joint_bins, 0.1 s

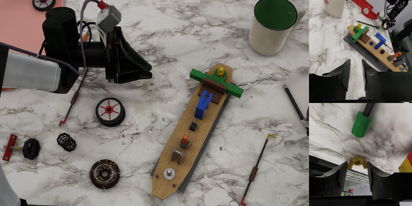R joints -16 73 31 -48 1 -61, 126 -382 20, -2 -1 -100, 67 -74 -1, 47. L joints -14 116 52 45 73 -8, 357 63 99, 8 -99 -10, -88 -12 45, 26. Camera 1 -1 697, 41 6 -91, 4 -100 -5

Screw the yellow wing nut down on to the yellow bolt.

134 126 134 121 128 130 104 128 128 128 128 128 128 72
